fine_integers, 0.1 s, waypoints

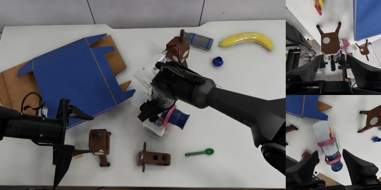R 269 -29 131, 14 7 -99, 68 -73 4, 72. L 177 167 154, 5 -75 -66, 100 -1 9, 82. Camera -11 -21 851, 40 5 -92, 1 -100 -5
26932,-2925,13063,-28973,-11502,-2474,7159,17719,16723,15354,17405,16507,-6876,8172

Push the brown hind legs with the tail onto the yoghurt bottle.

26934,-2920,13111,-28940,-11465,-2444,7164,17730,17087,14805,17392,16789,-6867,8242
